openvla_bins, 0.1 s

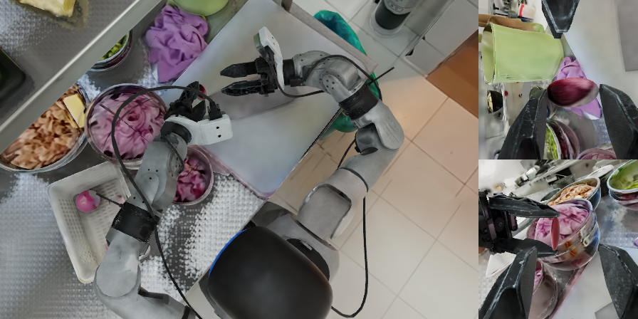R -26 -151 744, -99 13 6, -5 -73 68, 46. L -79 -125 744, 27 -72 64, 12 68 72, 37. Camera 870, 0 -22 -97

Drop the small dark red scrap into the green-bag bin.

127 129 129 127 128 127 146 128 128 128 128 128 128 0
